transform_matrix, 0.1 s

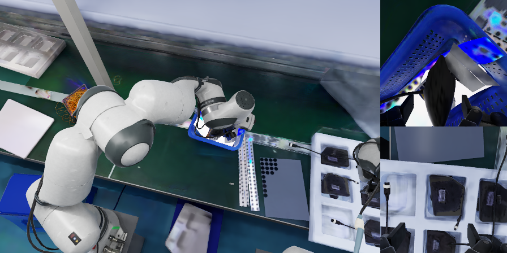R 374 -552 202, 1 0 -100, 100 6 1, 89. L 531 -24 75, 18 15 -97, -75 -62 -23, 73. Camera -25 -12 1076, 47 12 -88, 24 -97 0
right matrix: -0.062 0.998 0.006 0.374 0.998 0.062 0.003 -0.552 0.003 0.006 -1.000 0.202; gripper: 0.089
left matrix: 0.636 -0.750 0.184 0.531 -0.772 -0.619 0.146 -0.024 0.004 -0.234 -0.972 0.075; gripper: 0.073

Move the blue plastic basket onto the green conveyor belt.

left matrix: 0.638 -0.750 0.176 0.527 -0.770 -0.620 0.148 -0.025 -0.002 -0.229 -0.973 0.104
